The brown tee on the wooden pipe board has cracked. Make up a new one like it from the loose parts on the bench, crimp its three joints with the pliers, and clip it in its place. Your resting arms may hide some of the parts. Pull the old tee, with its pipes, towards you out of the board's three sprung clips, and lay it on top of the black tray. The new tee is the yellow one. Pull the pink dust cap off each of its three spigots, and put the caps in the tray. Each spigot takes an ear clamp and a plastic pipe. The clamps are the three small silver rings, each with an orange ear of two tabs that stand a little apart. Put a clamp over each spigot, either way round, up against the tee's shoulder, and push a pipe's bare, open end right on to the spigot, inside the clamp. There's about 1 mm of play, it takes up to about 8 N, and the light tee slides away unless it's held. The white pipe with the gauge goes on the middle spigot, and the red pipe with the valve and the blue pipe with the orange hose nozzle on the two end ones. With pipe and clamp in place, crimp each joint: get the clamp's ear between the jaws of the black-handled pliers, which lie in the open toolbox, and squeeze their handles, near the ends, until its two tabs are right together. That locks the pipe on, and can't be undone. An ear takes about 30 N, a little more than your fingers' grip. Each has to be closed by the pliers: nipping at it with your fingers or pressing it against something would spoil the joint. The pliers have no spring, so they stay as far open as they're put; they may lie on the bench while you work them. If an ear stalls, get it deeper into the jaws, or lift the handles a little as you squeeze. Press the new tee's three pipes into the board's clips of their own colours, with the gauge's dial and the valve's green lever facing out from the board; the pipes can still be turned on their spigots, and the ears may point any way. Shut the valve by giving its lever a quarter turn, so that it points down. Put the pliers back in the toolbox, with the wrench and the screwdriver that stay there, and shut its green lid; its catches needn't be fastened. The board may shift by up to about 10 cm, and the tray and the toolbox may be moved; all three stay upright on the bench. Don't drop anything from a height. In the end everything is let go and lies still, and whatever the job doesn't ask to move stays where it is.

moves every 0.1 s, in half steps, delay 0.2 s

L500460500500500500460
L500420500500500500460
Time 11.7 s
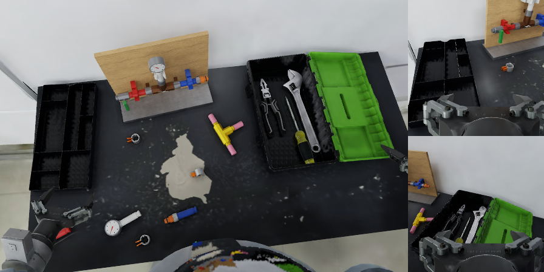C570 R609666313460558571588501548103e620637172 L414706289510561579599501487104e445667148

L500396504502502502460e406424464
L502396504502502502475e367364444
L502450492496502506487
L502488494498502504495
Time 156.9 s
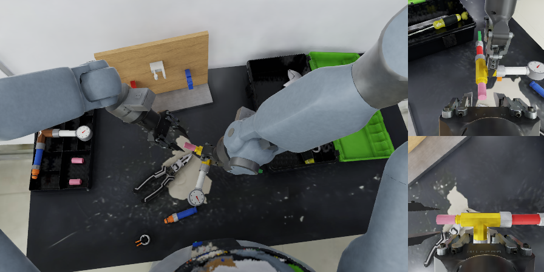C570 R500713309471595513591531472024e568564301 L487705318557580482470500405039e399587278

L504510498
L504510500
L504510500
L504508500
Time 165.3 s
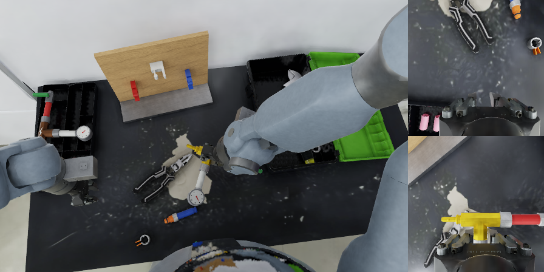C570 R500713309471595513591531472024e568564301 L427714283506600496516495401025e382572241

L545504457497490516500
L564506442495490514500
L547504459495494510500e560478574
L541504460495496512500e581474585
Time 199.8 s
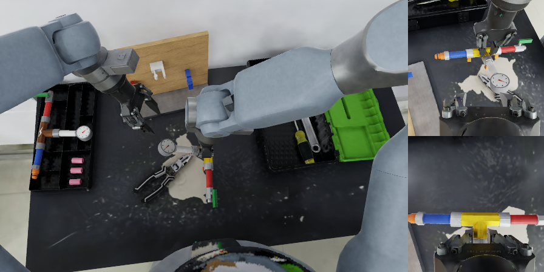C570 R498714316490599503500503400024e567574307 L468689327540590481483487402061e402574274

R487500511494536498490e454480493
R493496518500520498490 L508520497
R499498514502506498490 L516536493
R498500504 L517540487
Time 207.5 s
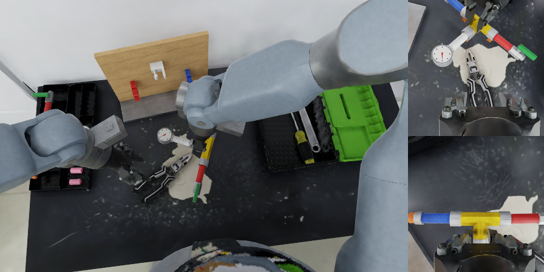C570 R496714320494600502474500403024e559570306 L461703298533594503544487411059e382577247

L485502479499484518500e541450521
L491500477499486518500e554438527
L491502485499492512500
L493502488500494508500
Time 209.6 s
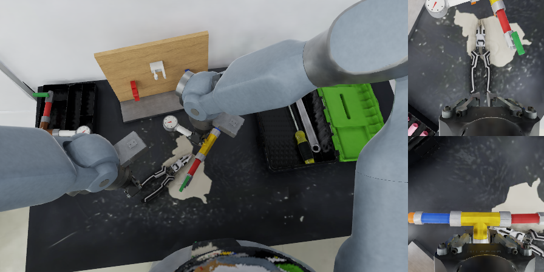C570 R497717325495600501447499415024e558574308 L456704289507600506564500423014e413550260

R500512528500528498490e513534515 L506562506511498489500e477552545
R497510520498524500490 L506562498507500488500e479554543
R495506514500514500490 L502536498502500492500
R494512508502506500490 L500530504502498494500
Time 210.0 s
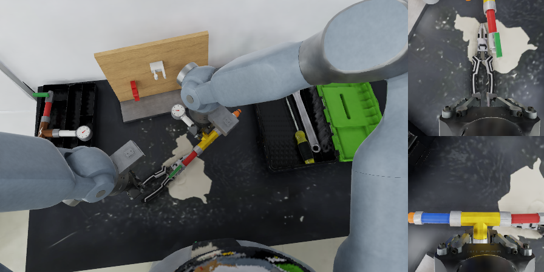C570 R498720330498600502429499430024e558578310 L457713291514598513564501423013e410557266

R496520502e515536513 L503530508506498494500
R498522500500502500490e523542515 L500532504504498494500
R494518500 L500526502502500496500
R492512501500502500490 L498520504504500498500
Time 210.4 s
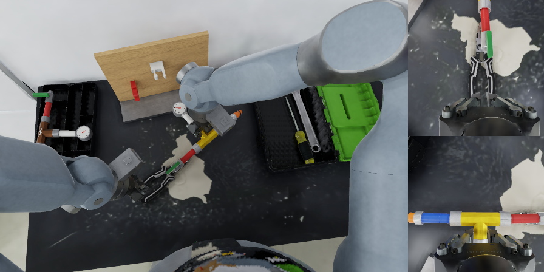C570 R498722332498600502426500433024e559582311 L458720291519597516564500423013e407564270

R494510502 L500516504504500498500
R494508502500502500490e514524507 L500514502
R496508500e518526507 L498512504502498498500
R496508500 L498510506
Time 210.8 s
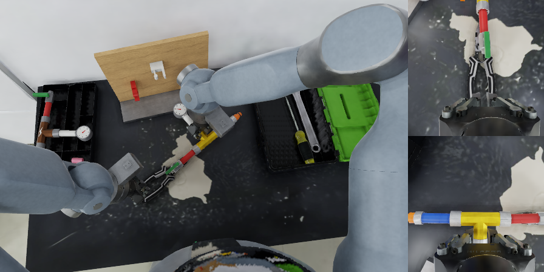C570 R498725332498600502425500434024e560586313 L459724291520596517564500423013e405568273

R496506500 L498512504502498498500
R496506502500502500490 L500512506502500496500
R496504502 L498508504
R496502502e508512502 L496502502
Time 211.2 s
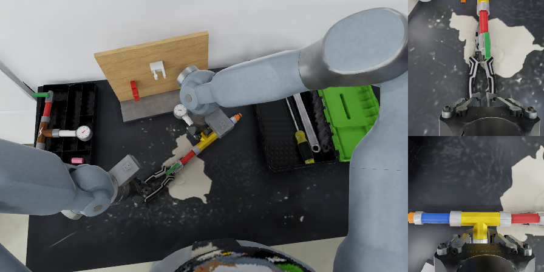C570 R498726332498600502424500435024e562589314 L459726292522596519564500423013e404571274

R496500500e508510502
R494500498
R496500500
hold
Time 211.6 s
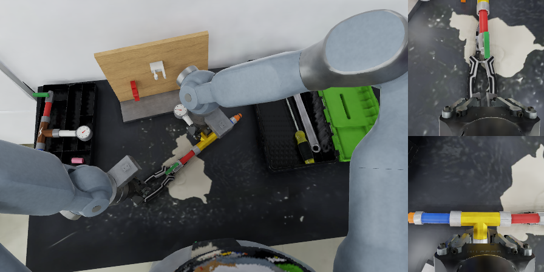C570 R498726332499600502424500435024e563590314 L459726292523595519564500423013e404572274

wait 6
L500510502
L502516502
L502518502
L504514502
L502514502
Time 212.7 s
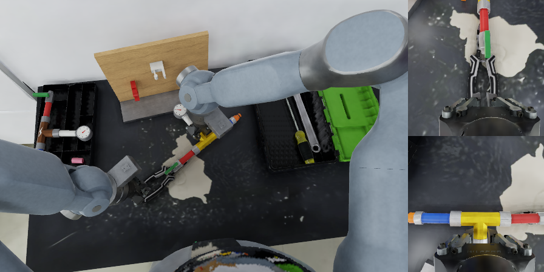C570 R497726332498600502424500435024e563590314 L459729292523595519565500424013e403574275

L502514502500500502500
L502514502
L504510500
L502506500
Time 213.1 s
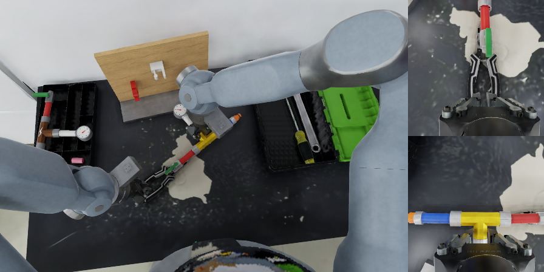C570 R497726332498600502424500435024e563590314 L459731293522596519565500424013e404576277

hold
hold
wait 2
L500500500500500500540
L500500500500500500540
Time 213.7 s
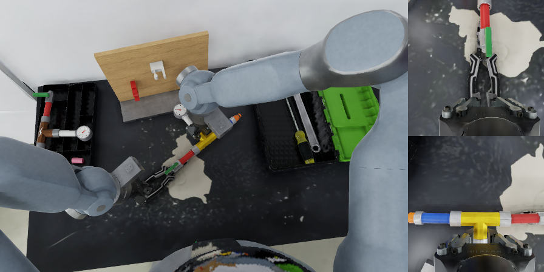C570 R497726332498600502424500435024e563590314 L459732293522596519565500424013e404577278

L500500500500500500539
L500500500500500500520
L500500500500500500509
hold
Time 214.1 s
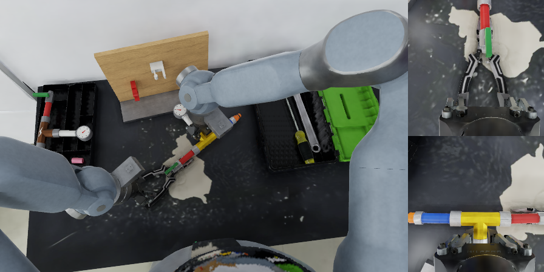C570 R497726332498600502424500435024e563590314 L459732293522596519565500424059e404577278

hold
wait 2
L500480498
L502460498
L502470498
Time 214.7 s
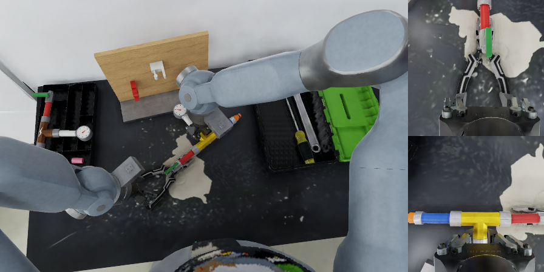C570 R497726332498600502424500435024e563590314 L459731293522596519565500424061e404576278

L500490496
L498500494
L500500494
L500498494
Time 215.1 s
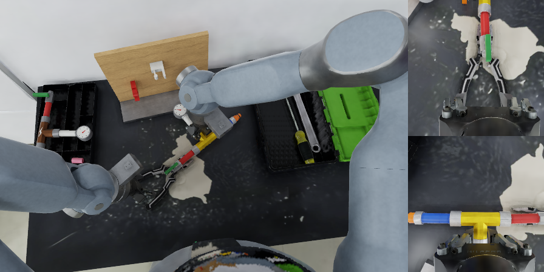C570 R497726332498600502424500435024e563590314 L459727293522596520565501424061e404572275

L500498496
hold
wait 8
R497500490498504500490 L500500500498500500540
R495502480496506498490 L500500500498500500540
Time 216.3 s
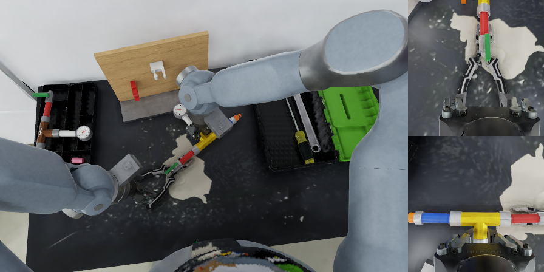C570 R497726332498600502424500435024e563590314 L459727293522596519565500424061e404572275

R489502481 L500500504500500500532
R485500485e502514504 L500500506502500500513
R485500487e508518504 L498512504502502500500
R487502485 L496520502502504500500
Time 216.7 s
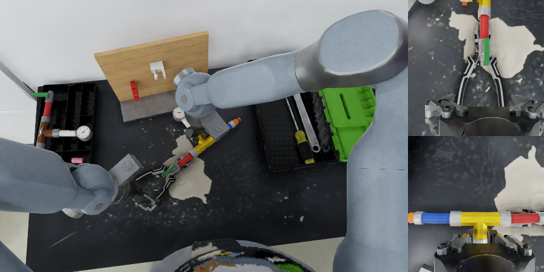C570 R495727329500600501422501437024e561591314 L459727292522596518565499424102e404573275

R491500489 L492524498500504502500
R492500494 L494520500
R494500494e510514503 L496512502
R494500494e514518503 L498508504500502500500
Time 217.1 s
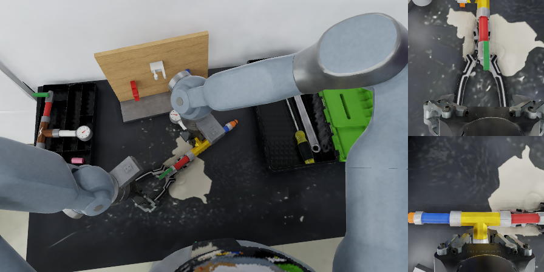C570 R493727327499600500422500437024e562593315 L459730292523596518563500422103e404575277

R495500492 L500510504
R493500492 L500512502
R494500494 L500512502
R493500492 L500512504
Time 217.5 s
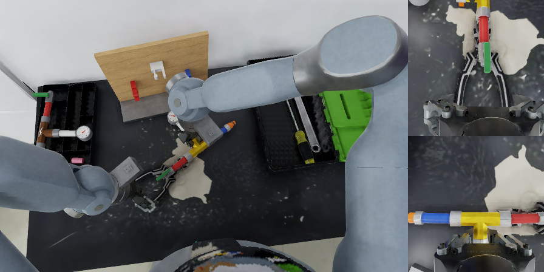C570 R492727326499600500422500437024e562595315 L458732292523596517563499422103e404576278

R494500494e510514503 L500508504
R496500496e512514503 L500504504
R500502496
hold
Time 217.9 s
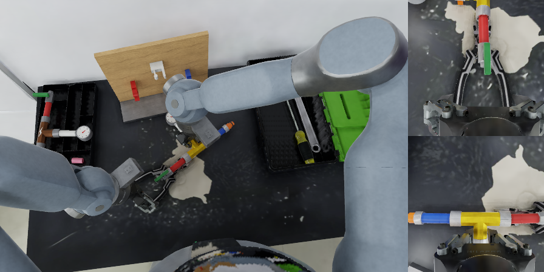C570 R491727325500600501422500437024e562596315 L458734291523596517563499422103e404578279

hold
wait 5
L500498500500500500490
L500496498500500500490
L498496498500500500481
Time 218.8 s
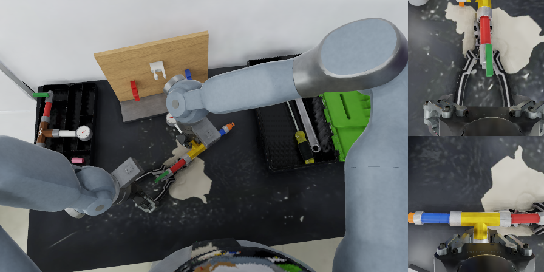C570 R491727325499600500422500437024e563597316 L458734292523596518562500422102e405578279

L498496496500500500481
L498496496500500500481
L498498496500500500481
L498498496500500500481
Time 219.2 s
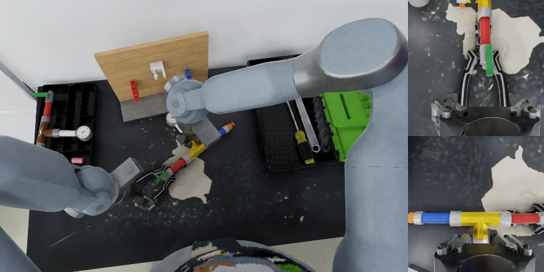C570 R491727325500600500422500437024e563597316 L458733292523596518562500422084e405578279

L496498496500500500481
L496498494498500500481
L496498494498498500481
L496498494498498500481
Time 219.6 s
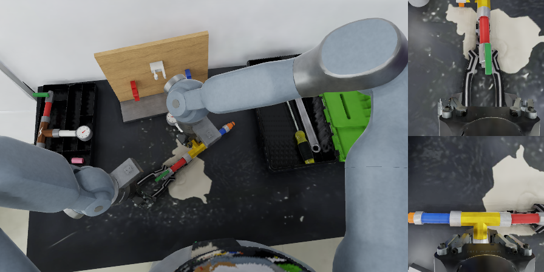C570 R491727326500600501422500437024e563597316 L458733292522596518562501421072e405577278

L496498494498500500490
L498498496500500500490
L498498498500500500490
hold
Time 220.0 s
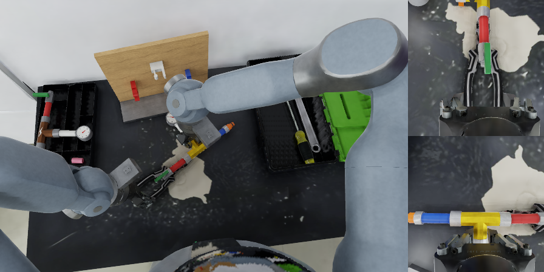C570 R491727325499600500422500438024e563597316 L457733291522596518562500421069e405577278

hold
L500498500500498498514
L500498500500498498512
L500500500500500500509
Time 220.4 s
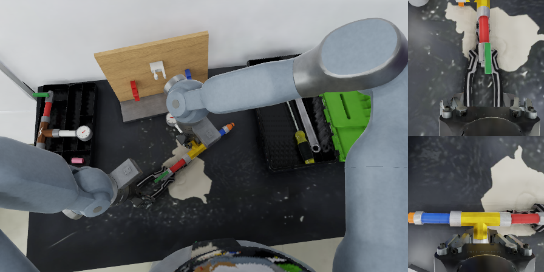C570 R491727325499600500422499438024e563597316 L457732291522596518562500421070e404577278

hold
hold
hold
hold
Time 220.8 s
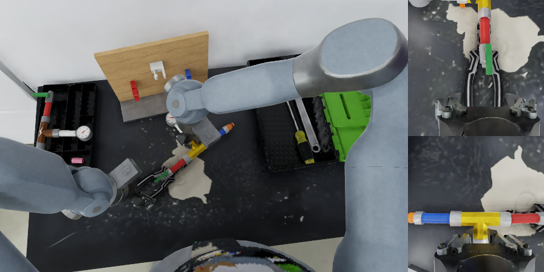C570 R491727325499600500422499437024e563597316 L457732291523596518562500422079e404575277

L502480500
L506462502498498500500
L508470500
L506490498
L502498496
hold
